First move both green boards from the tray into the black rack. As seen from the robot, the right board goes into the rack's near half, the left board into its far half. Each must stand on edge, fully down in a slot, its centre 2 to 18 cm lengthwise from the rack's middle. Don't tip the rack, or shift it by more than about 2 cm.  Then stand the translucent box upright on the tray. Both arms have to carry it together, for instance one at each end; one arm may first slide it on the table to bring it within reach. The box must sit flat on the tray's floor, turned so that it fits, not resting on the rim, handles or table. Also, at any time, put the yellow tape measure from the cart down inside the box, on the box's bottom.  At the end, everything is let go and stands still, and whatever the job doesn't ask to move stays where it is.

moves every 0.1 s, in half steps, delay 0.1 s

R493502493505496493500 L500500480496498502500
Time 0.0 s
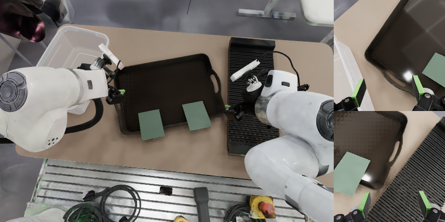C569 R556661323484584551582482555084e595552196 L456656334527583549577512437085e389554214

R486502486508492487500 L501500462490498503500
R474504473517486476491 L501498425485496508500
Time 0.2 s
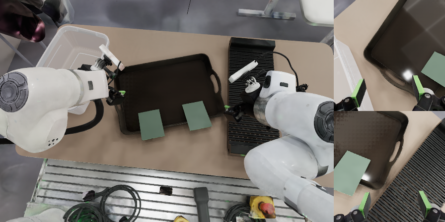C569 R555661322485584552580479556084e593552195 L456656332527584547577511437085e388554213

R470504465520482467491 L498498403479494509500
R460508457525480461485 L501500381475492511500
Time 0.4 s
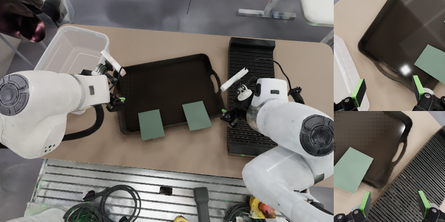C569 R552661319490582556573468560078e589552192 L456656324523588542578509438085e386555207

R458506455527478458492 L501498375473490511500
R456506453531476456486 L502500373473490513500
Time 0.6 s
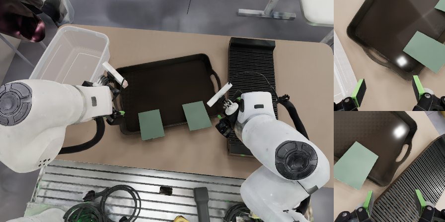C569 R547662315496578563563453562070e579555185 L456656312519592535579507439085e382557198

R458510451531478456492 L502500373473492513500
R458506455529478458486 L502500373471492512500
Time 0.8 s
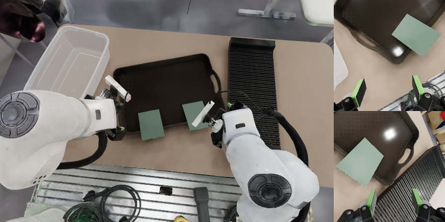C569 R542663309502571570548437562062e567561175 L456657299513596526581505442085e378560192

R454506457529476458493 L502500373471492512500
R454506457527476458486 L502498383475492511500
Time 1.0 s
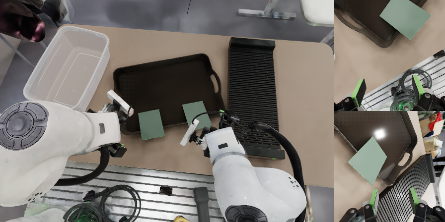C569 R538663305506563578531425558054e558571163 L456657285508598516582502443085e375563188

R456508455529476458493 L503498393477492511500
R459522465526478465488 L502498421483494508500
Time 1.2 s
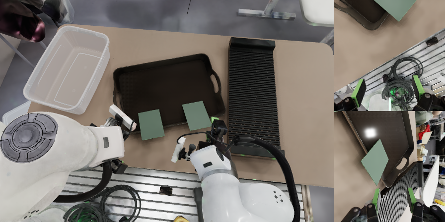C569 R533664300507554584513416553046e553582152 L456657273503600507584501446085e372564186

R467540476522482469495 L503498445489496505500
R484552500512490482495 L501498476
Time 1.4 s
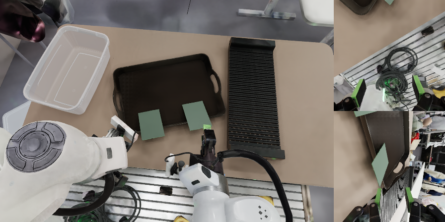C569 R529667296507545589498411545040e550594144 L457657266500600501585500447085e370565185

R492546517505496495500 L499500490
R498526516
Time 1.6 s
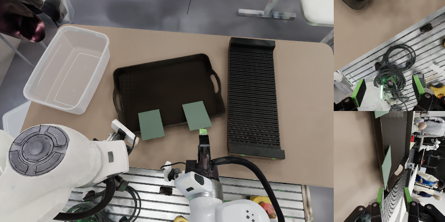C569 R527672296506541591492409541038e546603142 L457657264500600500585500448085e370565185

R499508506
R496496497
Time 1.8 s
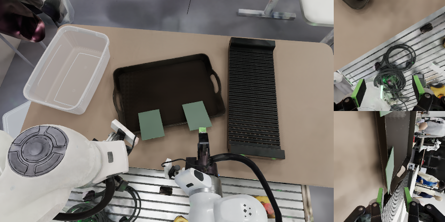C569 R528674298506541591492409542038e542606144 L457657264500600500585500448085e370565185

R500498496
hold
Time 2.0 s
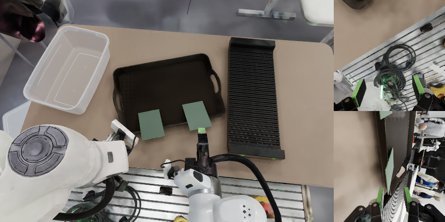C569 R527674298506541591492409541038e543606143 L457657264500600500585500448085e370565185

hold
hold
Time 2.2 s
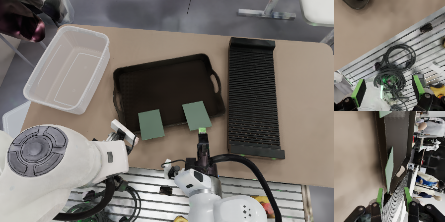C569 R527674298506541591492409541038e543606143 L457657264500600500585500448085e370566185

hold
R500512514
R501524526
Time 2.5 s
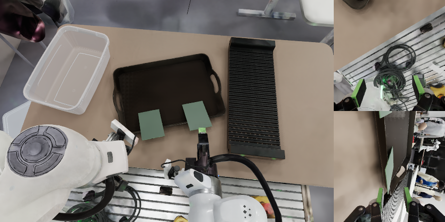C569 R527674298506541591492409541038e542606144 L457657264500600500585500448085e370566185

R503528542
R502526548
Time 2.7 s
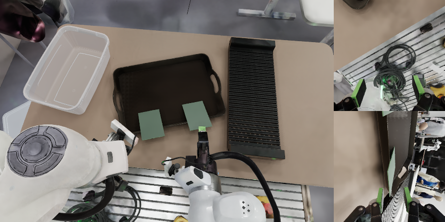C569 R528677301506541591492409542038e538609146 L457657264500600500585500448085e369566185

R499522542
R499520538
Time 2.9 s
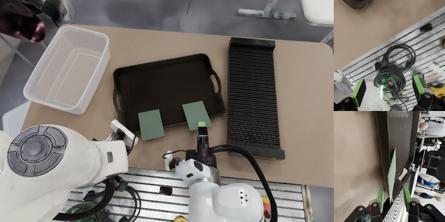C569 R528679306506541591492409542038e533613151 L457657264500600500585500448085e369566185

R498508520500500500462
R499498506500500500462
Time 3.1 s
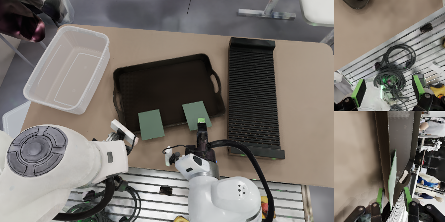C569 R528681309506541591492409542036e530615154 L457657264500600500585500448085e369566185

R498492496500500500464
R501492496500500498474
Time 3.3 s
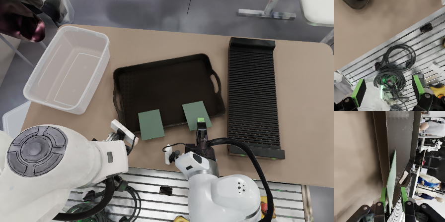C569 R528681310506541591492409542021e529615155 L457657264500600500585500448085e369566185

R502494498500500498483
R502492500500500500492
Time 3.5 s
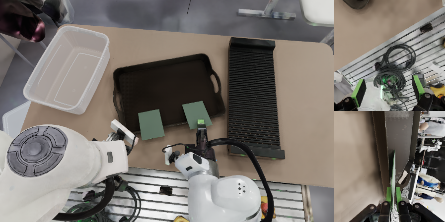C569 R528680309506541591492409542005e530615155 L457657264500600500585500448085e369566185

R502478498
R502456498
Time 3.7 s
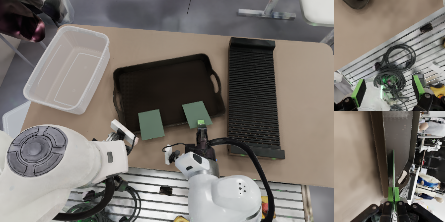C569 R528679310506541591492409542002e530614155 L457657264500600500585500448085e369566185

R506422499494502499500 L519504488
R514400500490504497498 L535508473
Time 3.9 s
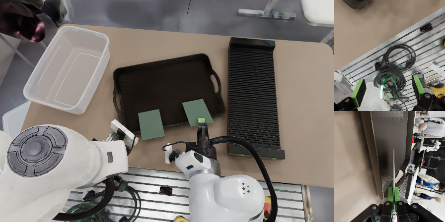C569 R528674310506541591492409542002e532608155 L457657263500600500585500448085e370565185

R539410507468508498498 L568518447
R560438511449512496498 L586522433498502500500
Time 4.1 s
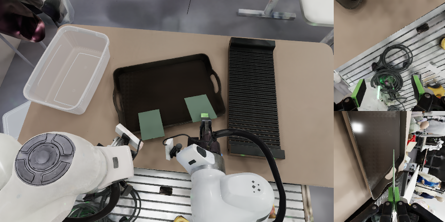C569 R530663310507546588493412546002e540592158 L461658260500600500585500448085e370565186

R573464517437514496498e727274639 L603526421
R577470521433514494498e720344634 L607526420
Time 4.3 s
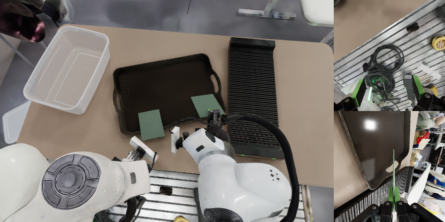C569 R535658312511560579495421561002e555571167 L471660252501600500585499447085e374562189

R580480514433514494498e671412610 L609526418500502502500
R582482512429516495498e616452592 L608528416
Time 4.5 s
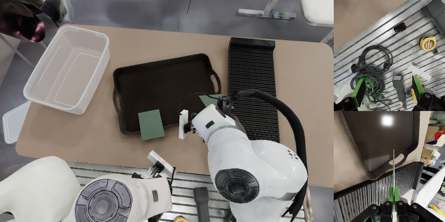C569 R542656314515574566497434575002e573558179 L481663244500600500584499446085e379559194

R576480515429514497498e570474592 L607530418
R565474518435512498498 L607534420502502500500
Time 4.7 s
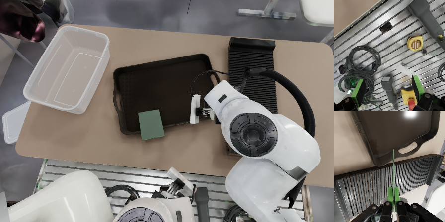C569 R552654316520588544502455589002e584554188 L492666235500600499584499445085e387557199

R561474517443512499498 L591564434
R564478516441514497498 L574592446
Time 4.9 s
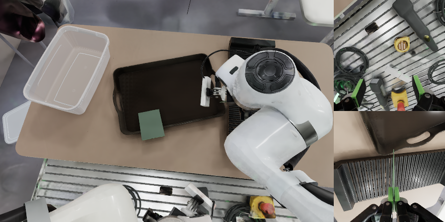C569 R559652317522595523506476597002e587552197 L502670227500600500583500445085e396555205

R575496517455510497498 L539616475
R582518510469508498498 L521616491
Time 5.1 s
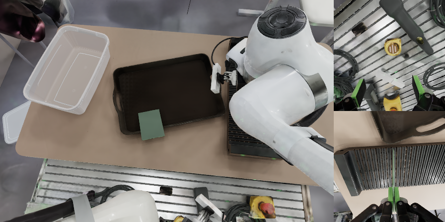C569 R566651319523597502510495599002e588553207 L508681222500600500583500445085e406555215

R568530496490502499498 L504590501
R549522492 L506566497
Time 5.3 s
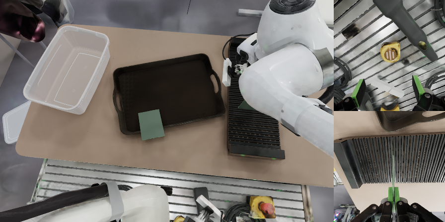C569 R574654319523597493513504599002e589553213 L509692222500600499583500445085e414556225

R520510496 L506526499
R510502497 L504506500
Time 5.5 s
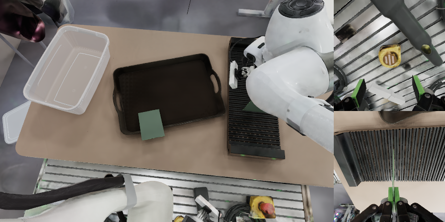C569 R578656319523597493512505599002e590553213 L509698222500600500583500445085e419558230

R502496502 L504496498
R502496502
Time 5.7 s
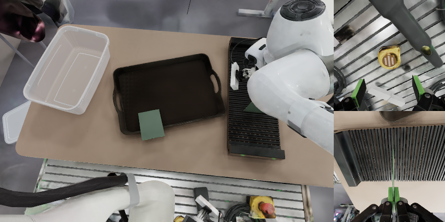C569 R579657318523597493512504599002e590553213 L510698222501600500583500445085e419558231

R502496502
hold
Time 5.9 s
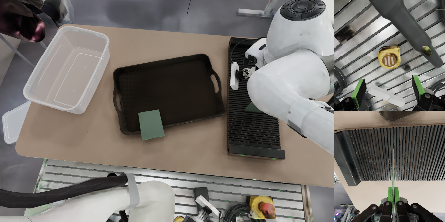C569 R579656319523597493512504599002e590553213 L510698222500600500583500445085e419558231

hold
hold
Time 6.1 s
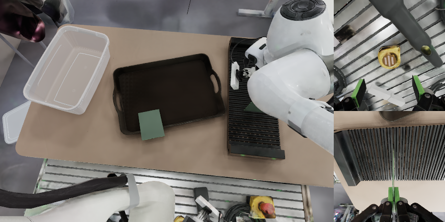C569 R579656319523597493512504599002e590553213 L510698221500600500583500445085e419558231

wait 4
R506510501500500504498 L500518502
R510520503501500506498 L500534504
R508522503 L502558504
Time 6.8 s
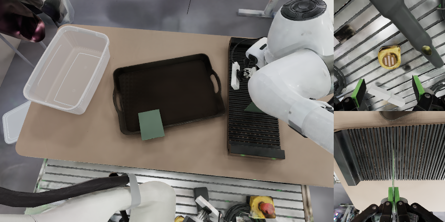C569 R580657319523597493512504599002e590553213 L510700221500600500583500445085e421559233

R502516502 L505566505
R496510500 L504566503
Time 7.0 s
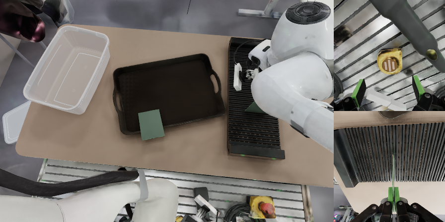C569 R581659319521597493512504599002e590553213 L509706222500600500583500445085e425562237

R498510500 L506560501
R498510500 L504550501
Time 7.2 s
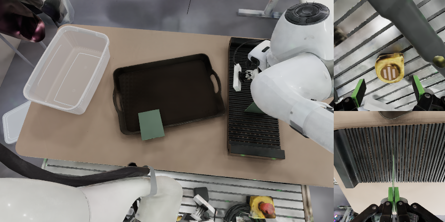C569 R581660319521597493512504599002e590553213 L510713222500600500583500445085e430565241

R498508502 L504542500
R498508498 L502522502500500500460
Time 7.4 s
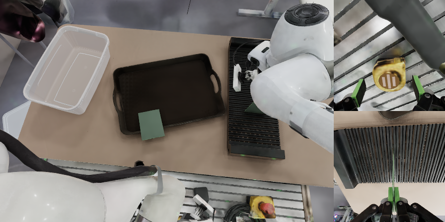C569 R581660319521597493512504599002e590553213 L510718222500600500583500445085e434568243

R498508496 L504506501500500500460
R497508492 L502496502500500498460
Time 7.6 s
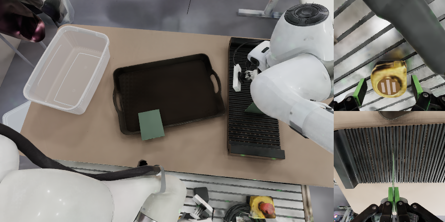C569 R580660319521597494512504599002e590553213 L510720222499600500584500445076e436569244

R499506490 L500498500500502500460
R499508492 L498498498500502500460
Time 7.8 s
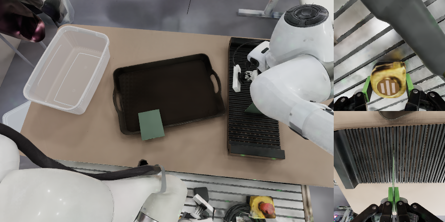C569 R580660318521597494512504599002e590553213 L510720222499600500584500445060e436569244

R500500500 L500500500500500500460
R500500500 L500500500500500500460
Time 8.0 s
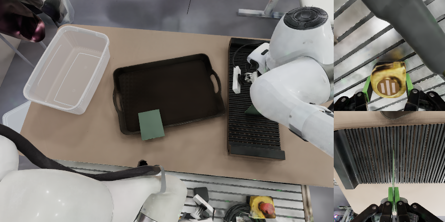C569 R580661318522597494512504599002e590553212 L510720222499600500584501445059e436569243

L502498500500500500460
hold
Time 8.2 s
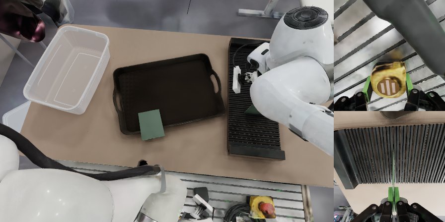C569 R580660318521597494512504599002e590553212 L510720222499600500584501445059e436569244

hold
hold
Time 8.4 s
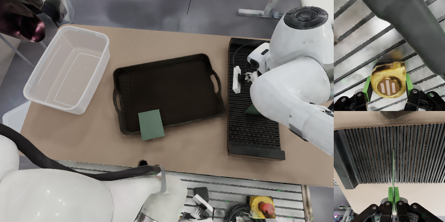C569 R580660318521597494512504599002e590553212 L510720222499600500584501445059e436569243

hold
hold
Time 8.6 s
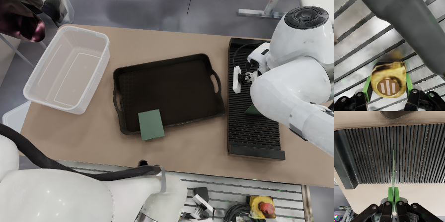C569 R580660318521598494512504599002e590553212 L510720222499600500584501445059e436569243

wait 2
L500484500
R500500502500500502498 L500466500
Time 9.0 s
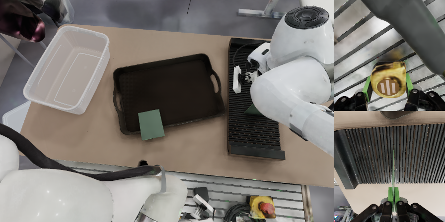C569 R580661318521598493512504599002e590553212 L510720222499600500584501445059e435569243

R500502502 L498436500
R500502504 L496418500
